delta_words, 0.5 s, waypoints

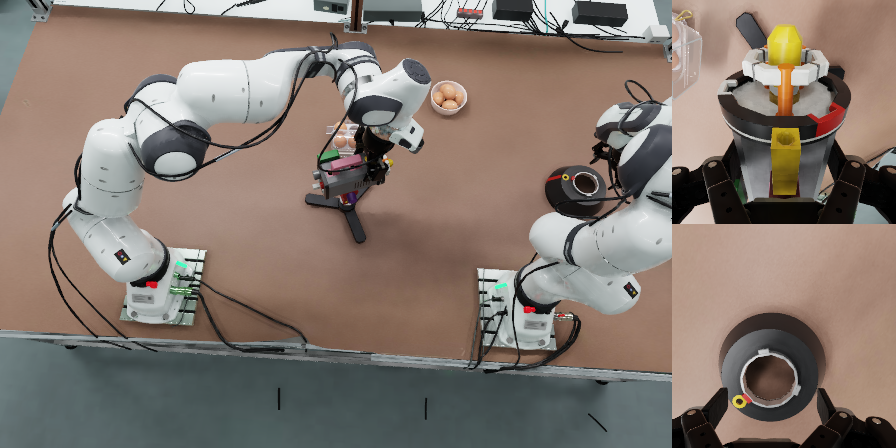R 795 1145 597, 0 100 -1, 39 -1 -92, 88. L 80 1042 563, -25 96 -11, 32 -2 -95, 75. Camera 1276, 1 93 36, 100 -1 0

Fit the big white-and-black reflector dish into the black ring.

R left 4 down 38 away 3 tipaway 0 open 1 L right 7 down 21 away 7 tipaway 1 close 41
